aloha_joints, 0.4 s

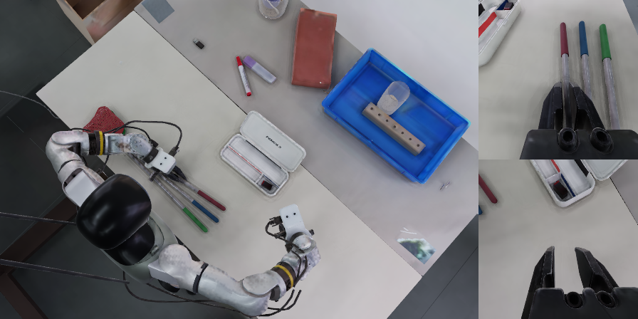R joints -82 -88 115 18 65 -12 52, 275 -265 77, 25 46 -85, 88 -48 0, 24. L joints -15 59 -46 -12 -26 0 -38, 187 43 18, 10 -85 -51, -99 -11 0, 7. Camera 65 -269 1431, 19 16 -97, 65 -76 1
[-0.264, 1.025, -0.801, -0.215, -0.459, 0.000, -0.663, 0.08, -1.434, -1.544, 2.014, 0.323, 1.134, -0.211, 0.901, 0.29]

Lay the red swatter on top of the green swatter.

[-0.266, 1.029, -0.803, -0.221, -0.458, 0.012, -0.661, 0.01, -1.434, -1.544, 2.014, 0.323, 1.134, -0.211, 0.901, 0.30]
